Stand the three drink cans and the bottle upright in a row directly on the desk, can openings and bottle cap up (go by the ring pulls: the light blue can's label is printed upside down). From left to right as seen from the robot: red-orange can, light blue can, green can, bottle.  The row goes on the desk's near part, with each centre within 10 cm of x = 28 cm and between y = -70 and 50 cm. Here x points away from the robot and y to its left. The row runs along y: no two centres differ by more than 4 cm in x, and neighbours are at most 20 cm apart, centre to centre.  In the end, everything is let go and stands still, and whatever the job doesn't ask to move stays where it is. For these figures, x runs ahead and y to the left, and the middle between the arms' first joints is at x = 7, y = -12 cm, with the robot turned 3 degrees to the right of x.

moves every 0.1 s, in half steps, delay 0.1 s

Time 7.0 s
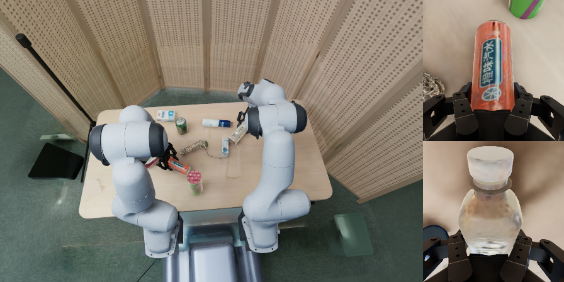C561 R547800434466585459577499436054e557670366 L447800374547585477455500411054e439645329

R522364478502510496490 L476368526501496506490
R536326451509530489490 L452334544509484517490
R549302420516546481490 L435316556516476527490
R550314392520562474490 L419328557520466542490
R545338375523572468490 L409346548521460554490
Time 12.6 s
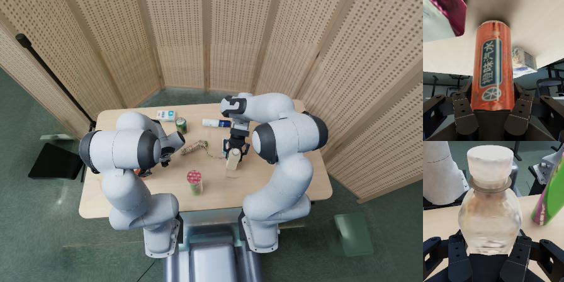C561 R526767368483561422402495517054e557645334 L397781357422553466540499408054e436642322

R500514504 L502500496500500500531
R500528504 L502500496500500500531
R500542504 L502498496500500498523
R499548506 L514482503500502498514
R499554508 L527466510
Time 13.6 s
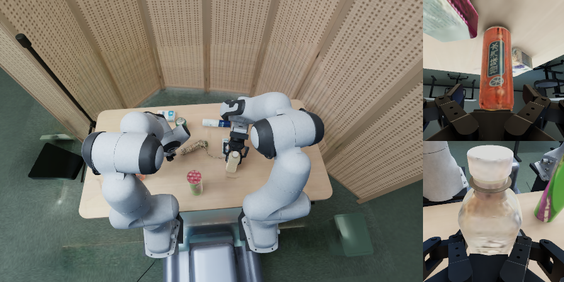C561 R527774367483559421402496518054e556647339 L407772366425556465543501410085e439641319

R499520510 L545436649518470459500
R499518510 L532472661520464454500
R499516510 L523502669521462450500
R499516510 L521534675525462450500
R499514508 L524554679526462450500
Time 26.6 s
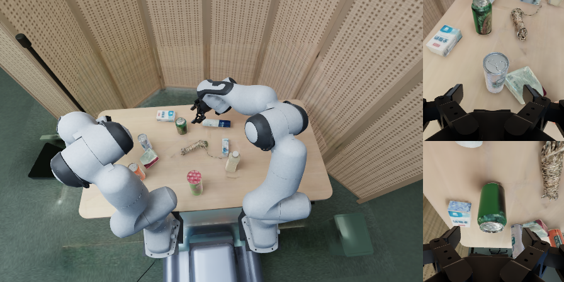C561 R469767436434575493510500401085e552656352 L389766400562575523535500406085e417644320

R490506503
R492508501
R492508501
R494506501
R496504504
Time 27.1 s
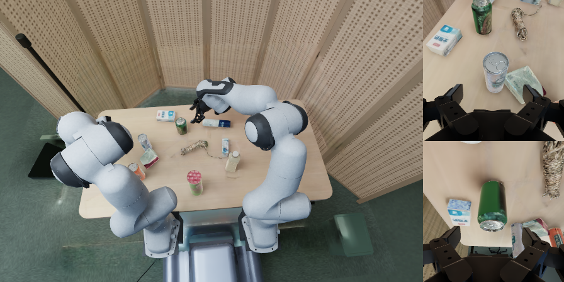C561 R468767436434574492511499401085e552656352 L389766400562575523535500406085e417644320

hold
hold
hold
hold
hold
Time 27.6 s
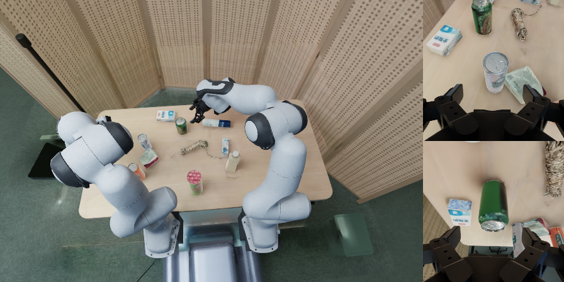C561 R467768436433574492511499401085e552657354 L389766400562575523535499406085e417644320

hold
R490512495 L510512499500502498500
R479524490 L520524500500504496500
R453554488 L547554508
R431582488 L569580516
R422594491 L576590521
R420594497 L572592522
R435578504 L555576519
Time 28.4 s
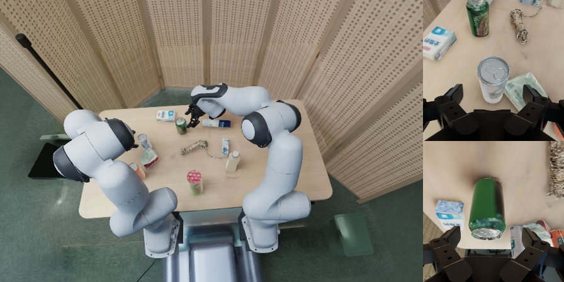C561 R459777432433574490511497401085e550662358 L398775402565573522534498406085e416646325

R449560512 L539560513503500506500
R469536515506502501500 L519536508503500506500
R482520517506502501500 L506520503503500506500
R491510515506502499500 L500508500
R495504512506500499500 L498504502
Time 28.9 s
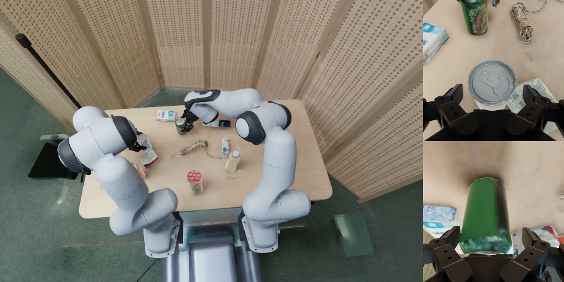C561 R451785432433573490511496401085e546669363 L405784404565573521533498406085e416649330

R497504510506500499500 L498504500
R497506506506500499500
R498508504506500499500
R498508502
R498506500
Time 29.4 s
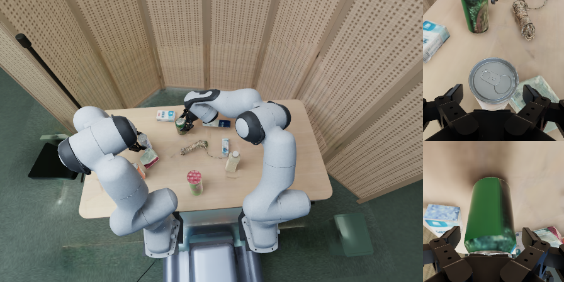C561 R451785433433573492511499401085e545669363 L404785404563574522533500406085e416649330

L500496498
L498494498
R504500502 L498494500
R504498502 L500494500
L500496500
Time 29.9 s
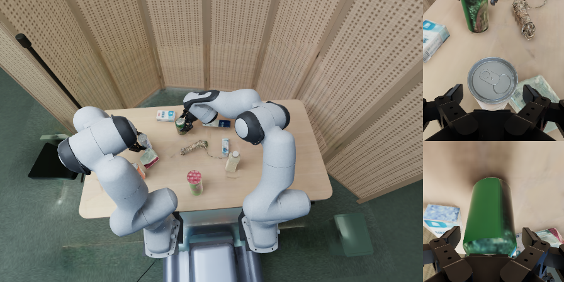C561 R451786433433574492511499401085e545669363 L404784404563574522533500406085e416649330

hold
hold
hold
hold
R500498498500500500460 L502500500500500498460
R500500498500500500460 L502500500500500498460
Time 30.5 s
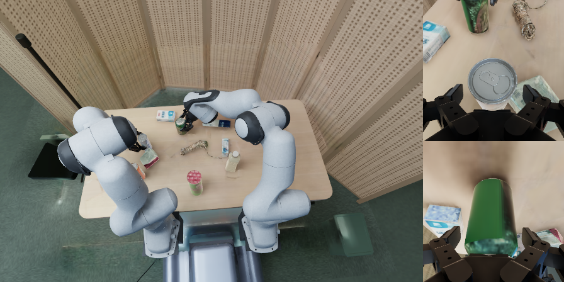C561 R451786434433574493510500401082e545669363 L404784404563574522533500406082e416648330

R500500498500500500460 L500500500500500498460
R500500498500500498460 L500500500500500498460
R500500498500500498460 L500502500500500498460
R500500498500500498460 L502502500500500498460
R502482496500500500460 L500482502500500498460
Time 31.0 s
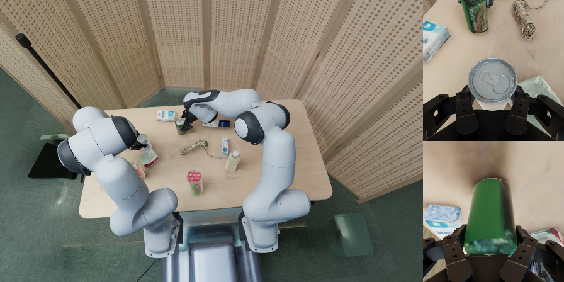C561 R451786433433574493510500401063e545669363 L404784404563574522533500406048e416648329

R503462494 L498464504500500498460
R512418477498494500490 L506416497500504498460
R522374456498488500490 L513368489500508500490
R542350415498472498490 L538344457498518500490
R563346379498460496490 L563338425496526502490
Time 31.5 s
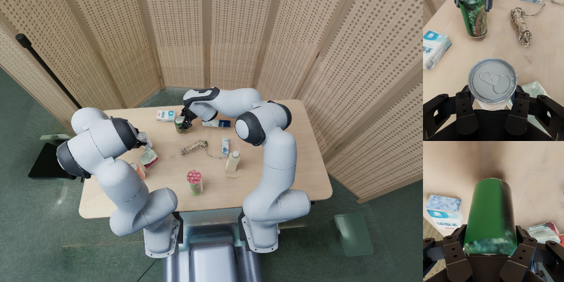C561 R450776431432573490516501401063e546663358 L406773404565573521529501404048e420645322

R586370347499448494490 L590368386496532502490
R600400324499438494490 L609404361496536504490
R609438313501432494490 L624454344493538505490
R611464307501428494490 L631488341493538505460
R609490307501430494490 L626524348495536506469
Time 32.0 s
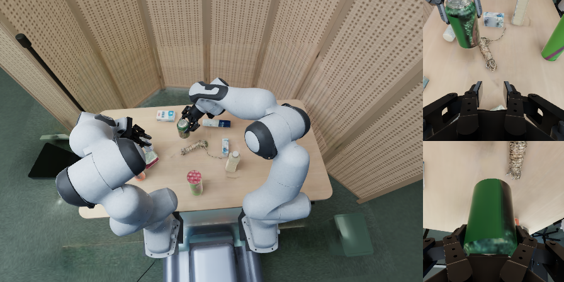C561 R461757408439572468546501411063e551649342 L422756387569572507509501400028e430638303

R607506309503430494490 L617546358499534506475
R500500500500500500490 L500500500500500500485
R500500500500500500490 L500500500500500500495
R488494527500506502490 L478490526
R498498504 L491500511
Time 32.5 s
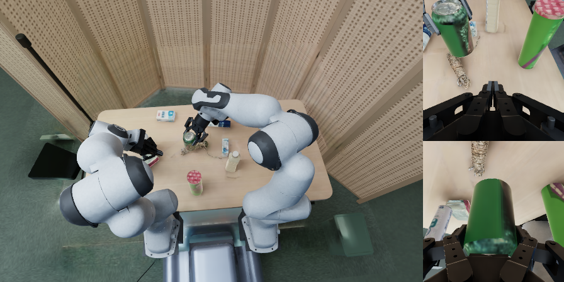C561 R469757392447573457564502423063e552644332 L435758373570571499498501400002e437638291

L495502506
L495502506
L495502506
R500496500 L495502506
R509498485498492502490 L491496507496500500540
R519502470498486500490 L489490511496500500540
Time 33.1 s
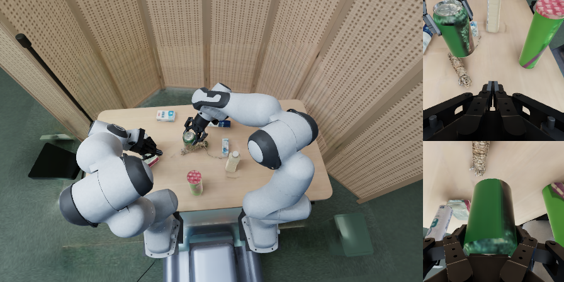C561 R469757392447573456564501424063e552645333 L435758373570571499498501400004e436638292

R540514429498464500490 L453474530498500502540
R564530393500446498490 L422460547496500504540
R576546372500440496490 L384458568496500504540
R580558367503440494490 L358462580494502503540
R572562386503452494490 L344480587494502503540
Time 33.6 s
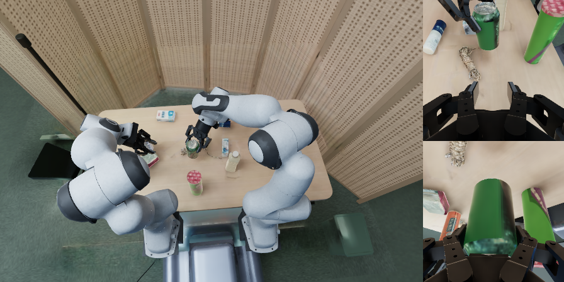C561 R476763377460571442583502444063e552645333 L423751382569572502499503400052e432638298

R563564405505464494490 L337496590492502503533
R548560434505478494490 L348518585492504503524
R534560457505488494490 L358532580492506503514
R522558476507494495490 L394542559492508501505
R515558487505496494490 L424544539494508499500
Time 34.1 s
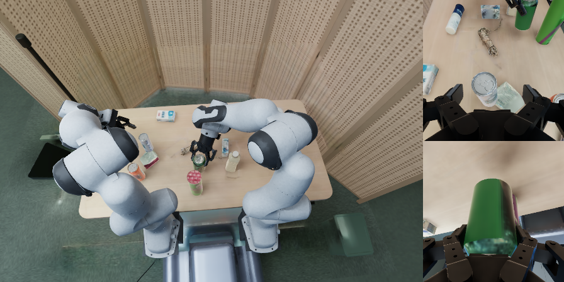C561 R483773365469571437590501457063e551645334 L397752397567574502502501400085e422642315

R511554491505496494490 L456536520494508499500
R509550493503498494490 L475524508496508500500
R508546495502498496490 L484508501498508500500
R508542495502498496490 L488498497500506500500
R510538495504496496490 L490492497
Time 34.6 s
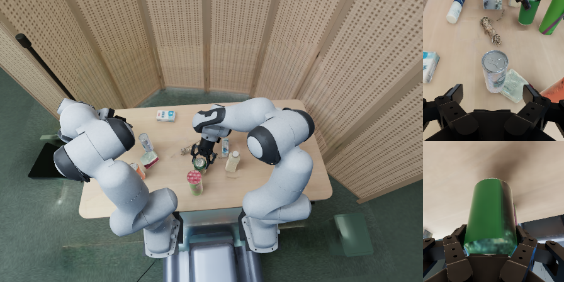C561 R483779364470571437590500457063e551647338 L393758400567574499500498400085e417646324

R510536497504496496490 L490492495
R510532497505496494490 L492492495
R510530497505498494490 L493492493
R510524497505498494490 L492494495
R508520497504498496490 L494496495
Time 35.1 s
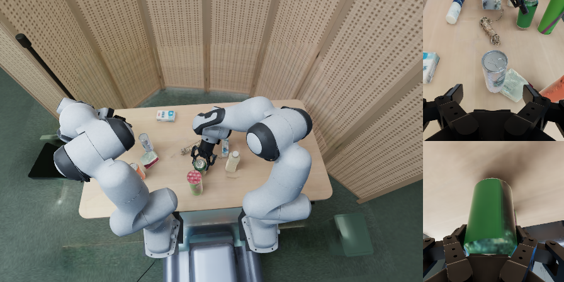C561 R483783364470571437590500457063e551649341 L392758400567574498499499400085e417646324

R510516497504496496490
R510512497504496496490
R510512497505496494490
R510512499505498494490
R508510497
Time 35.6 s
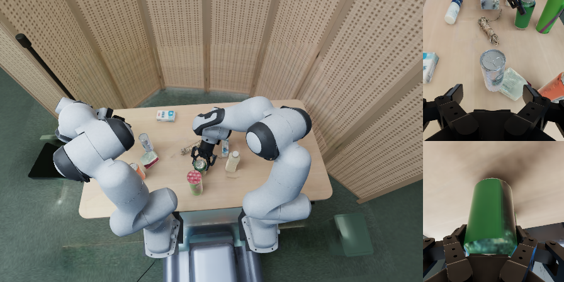C561 R483785364470572437591500458063e551649342 L392757399567574498498499400085e416646324

R506506497
R506504497
R504500498
hold
hold
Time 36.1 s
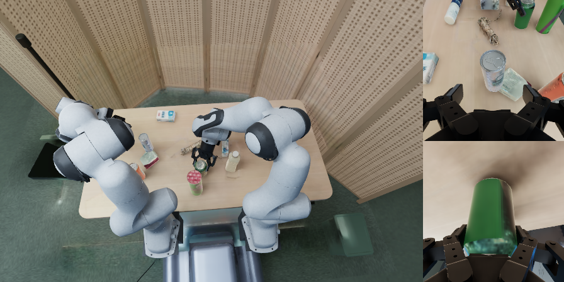C561 R484786364472573438591500458063e550649342 L392757399567574498498499400085e416646324

hold
hold
hold
hold
hold
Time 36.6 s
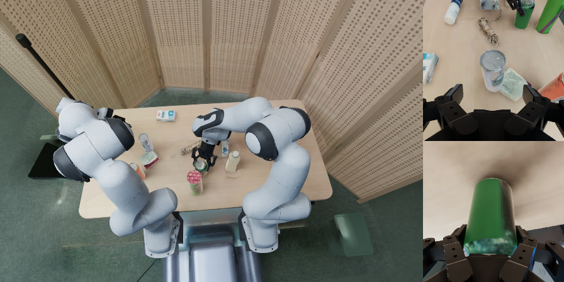C561 R484786364472573438591499458063e550649341 L392757399567574498498499400085e416646324

hold
hold
hold
hold
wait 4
R500498498500500502522 L514510499
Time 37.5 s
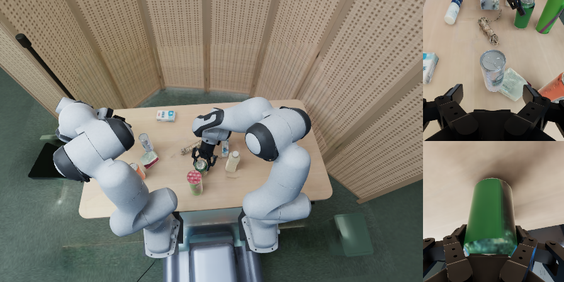C561 R484786364472573438591499458063e550649341 L392757399567574498498499400085e416646324

R500498498500500502522 L530520497
R500498498500500502522 L556550497
R500498498498500502515 L577576497
R503486506498500502506 L584584499
R509474513 L582582501504498498500
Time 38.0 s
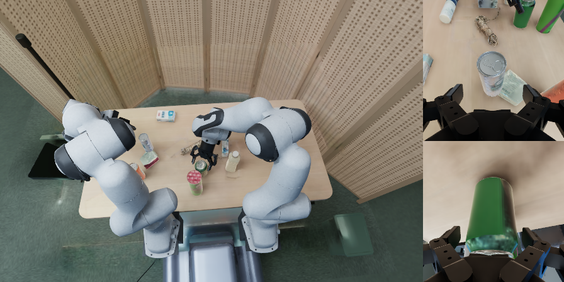C561 R484785364472574438591499458085e551648339 L400765398567574496497497400085e417646326

R519434538 L566566502506498499500
R527400561 L550552502508496499500
R530374573 L530532503508496501500
R533364577 L516516501506496501500
R529392561 L510506503506496501500
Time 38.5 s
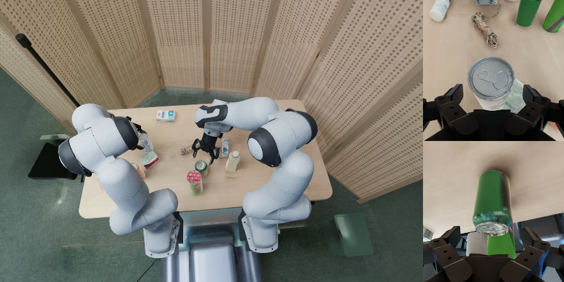C561 R488769371471573438591500458085e552645333 L408774398567574495496497400085e418647328

R522422546 L506502505506496501500
R516464527 L506502505506496501500
R511490515 L508502505506496501500
R507504511 L508502503
R507506511 L506500501
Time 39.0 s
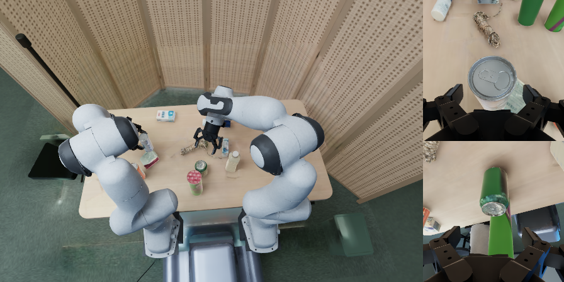C561 R490759376471574439591501458085e553642327 L409775399567574497497499400085e418647328

R507506511 L502498498
R505506510 L500494498
R505506510 L498494498
R503506510 L498494498
R501504510 L500496498
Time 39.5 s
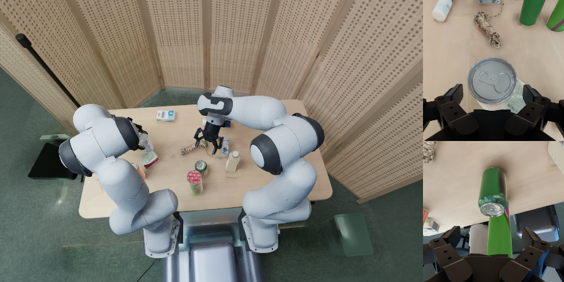C561 R491759376472574439591500458085e553643328 L409775399567574499498500400085e419647328

R499502508
R497500506
hold
hold
hold
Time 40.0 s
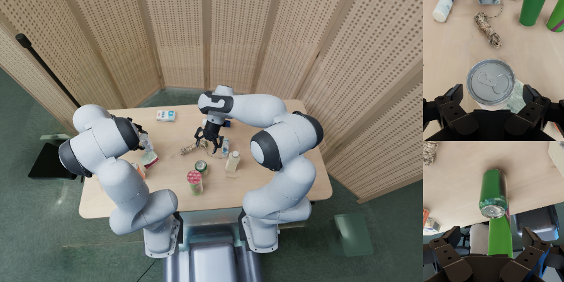C561 R490760378471573437591500458085e554643331 L409774398567574499498500400085e419647327

hold
hold
L498502502500500500460
L498502502500500500460
L498502502500500500460
L498502502500500500460
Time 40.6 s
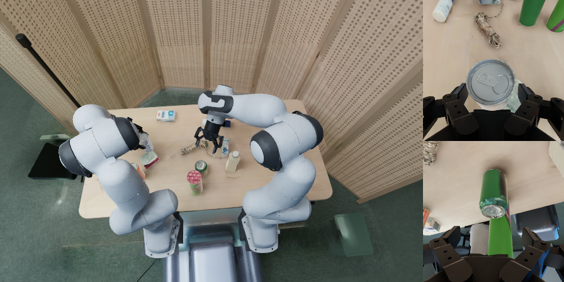C561 R490760378471573437591500458085e554643331 L409774398567574499498500400067e419647327

L498502502500500500460
L498502504500500500460
L498502504500500500460
L498502504500500500460
L498488502500500500460
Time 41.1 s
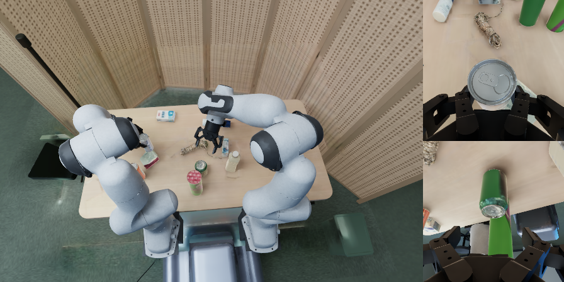C561 R490760378471573438591500458085e554643330 L409774399567574499498500400048e419646327

L498476502
L498466498
R502502496 L499458494
R502504496 L501462494
R502502496 L503466492
R500502498 L505470490
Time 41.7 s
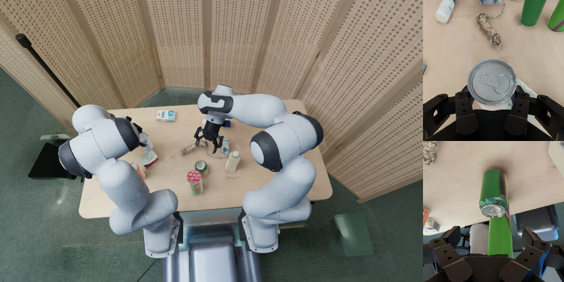C561 R490760377471573438591500458085e553643330 L409773399567575500498502400048e419646326

L505474488
L505476486
L505478488
L503484490
L501490492
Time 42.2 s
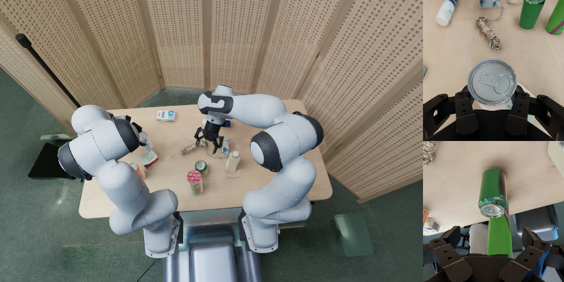C561 R490760377472573438591499458085e553643330 L409770399567574499498501400048e420645325

L501498494
L500502496
L500506498
L500504500
L498504502
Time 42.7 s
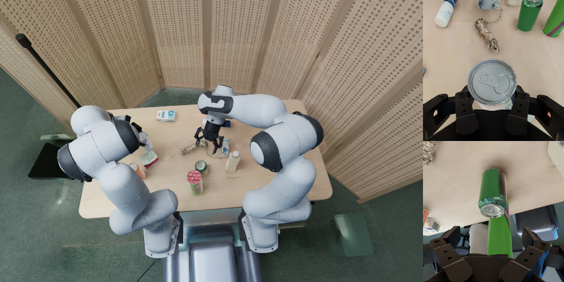C561 R490760377472573438591499458085e553643330 L410769397567574499498500400048e421644323

L498502504
L498502504
L498502504
L498502504
L498502504
L500494502
L504486498
L533470469500512500490
L562456437500524500490
L599456398500538500490
L626464373502548500490
L637484360504552500490
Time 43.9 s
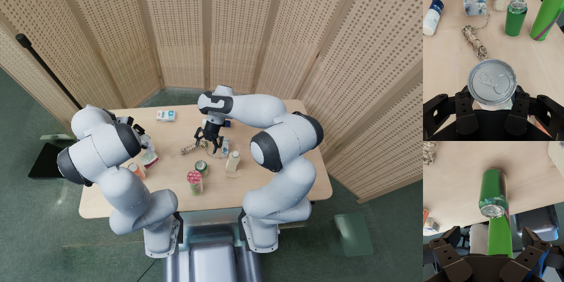C561 R490760377472573438591500458085e553643330 L418765388567574488484498401048e425642317

L637502354506554501490
L620520368506546501490
L603534385506536501490
L572548416508524501490
L549556440508514503490
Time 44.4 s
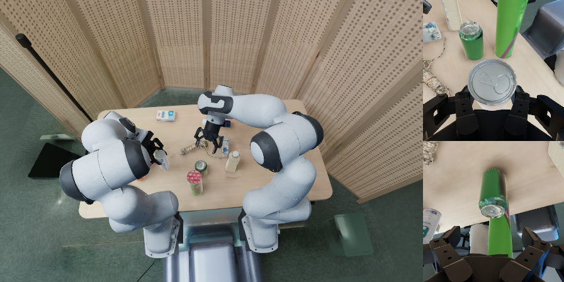C561 R490760377472573438591500458085e553643330 L440767365562573470459497409048e432638305

L527558466508508501490
L517556485508504501490
L512550499508502499490
L511550507506502499490
L511548509506502497490
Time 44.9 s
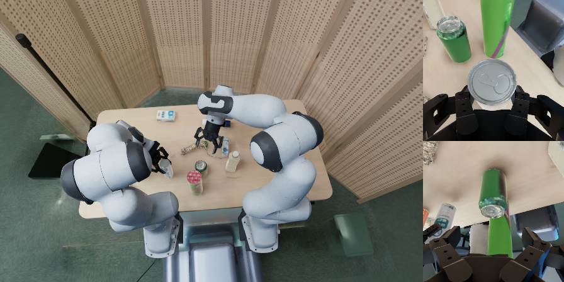C561 R490760377472573438591499458085e553643330 L442776360560574469456497410048e433638306

L511546509504502496490
L511542509
L511538509
L509534511
L509530513
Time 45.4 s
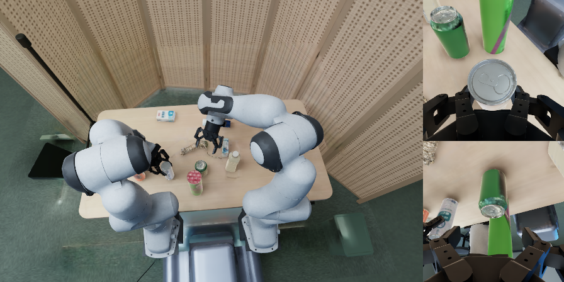C561 R490760377472573438591499458085e553643330 L442781359560574469456498410048e431639310

L509524513
L509518515
L509514515
L509512515506500499490
L509510517506500499490
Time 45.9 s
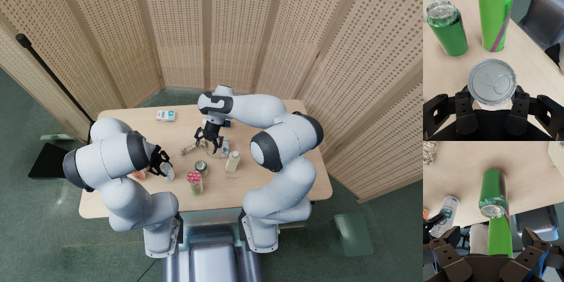C561 R490760377472573438591500458085e553643330 L442783359560574469456498410048e431640313

L511510515506500499490
L509508511
L505508507
L502506504
L500506502
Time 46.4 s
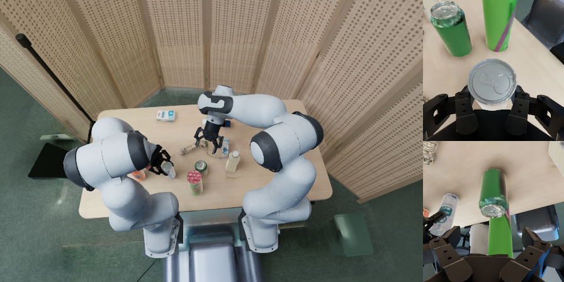C561 R490760377471573438591500458085e553643330 L444784361560574471456500410048e431640313

L498506500
L498504500
L498504500
L498504500
L498504500
L498504500
L498504500
L498504500
L498502500498500500537
L498500500498500500537
L498500500498500500537
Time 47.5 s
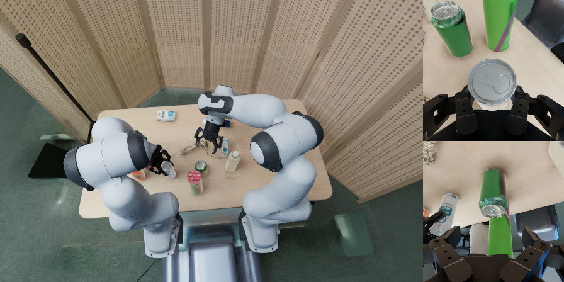C561 R490760377471573438591500458085e553643330 L444784361561574471456501410056e431640314

L498498500500500500529
L490482503500500500519
L483466507500500500510
L462426517
L442388521
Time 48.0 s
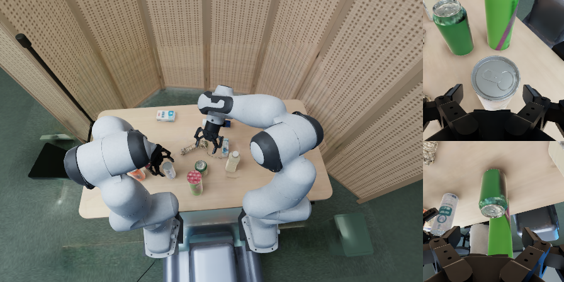C561 R490760377471573438591500458085e553643330 L443783363561574471456501410085e431640313

L430358520
L426344518
L439368505
L456398494496498504500
L473440484493498505500
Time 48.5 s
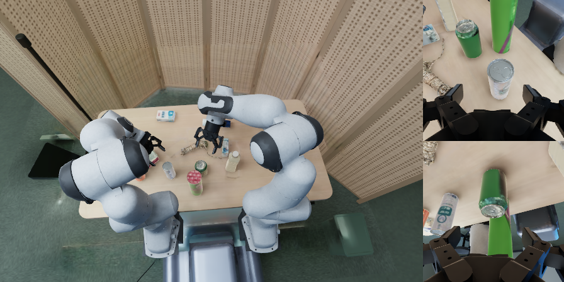C561 R490760377471573438591500458085e553643330 L433764370562574472455504411085e431638305

L484468476492500503500
L490482473492500503500
L490486473492500503500
L490486473492498503500
L490486475492498503500
L490486475492498503500
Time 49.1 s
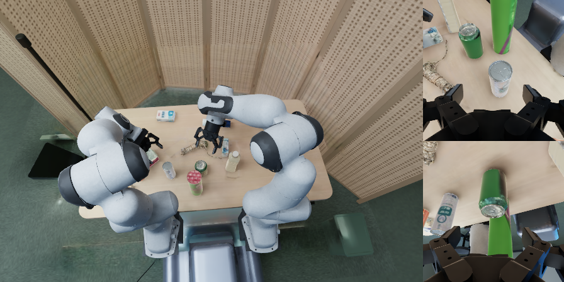C561 R490760377471573438591500458085e553643330 L432760370561574472455503411085e432638302

L492486477494498501500
L493486485
L497488492
L498494496
L502498496
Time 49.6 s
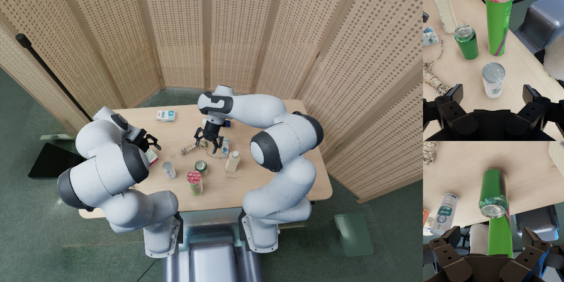C561 R490760377471573438591500458085e553643330 L430758367561574470456500410085e432638301

L502502496
L504504496
L502504498
L502504500
hold
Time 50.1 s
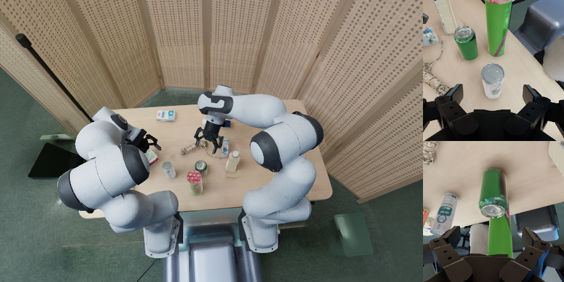C561 R490760377471573438591500458085e553643330 L430758367561574470456500410085e432638300

hold
hold
hold
hold
hold
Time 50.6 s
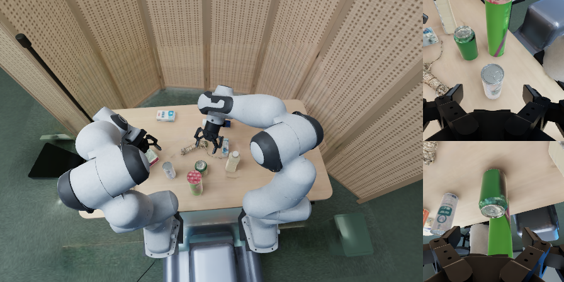C561 R490760377471573438591500458085e553643330 L430758367561574470456500410085e432638300

hold
hold
hold
hold
hold
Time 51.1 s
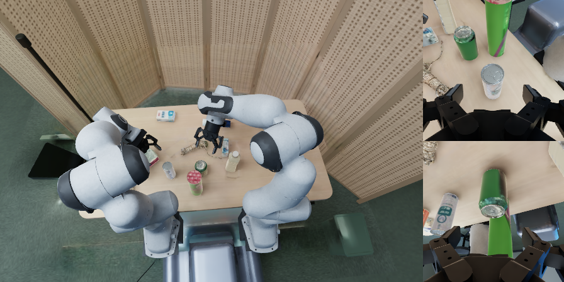C561 R490760377471573438591500458085e553643330 L430758367561574470456500410085e432638300

hold
hold
hold
hold
hold
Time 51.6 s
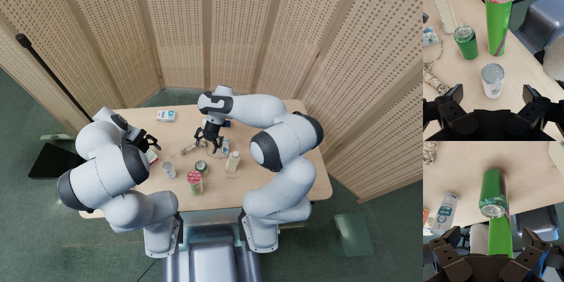C561 R490760377471573438591500458085e553643330 L430758367561574471456500410085e432638300

done
